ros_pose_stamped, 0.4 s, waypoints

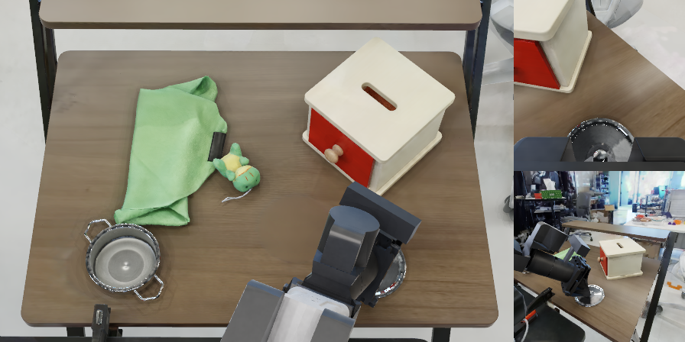R 443 -192 16, 66 -43 -61, -54 -84 0, 14. Camera -16 -63 1056, 50 2 -87, 4 -100 0
pose: {position: {x: 0.4435, y: -0.1919, z: 0.0159}, orientation: {x: 0.861, y: -0.255, z: 0.422, w: 0.123}}
gripper: {position: 0.0141}

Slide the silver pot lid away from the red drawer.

pose: {position: {x: 0.4422, y: -0.1918, z: 0.0167}, orientation: {x: 0.861, y: -0.255, z: 0.423, w: 0.123}}
gripper: {position: 0.0305}
